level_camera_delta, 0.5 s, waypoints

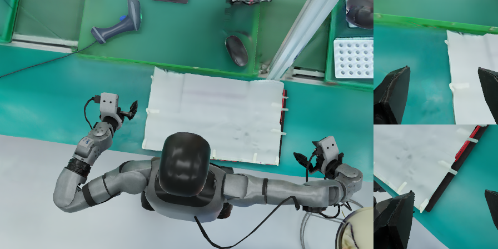R 361 1404 144, -53 65 54, 83 28 47, 70. L -191 1397 291, 29 60 74, 95 -23 -19, 70. Camera 1529, 0 99 15, 100 0 0

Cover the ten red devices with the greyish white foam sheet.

R500500500500500500501 L492494501501498499501
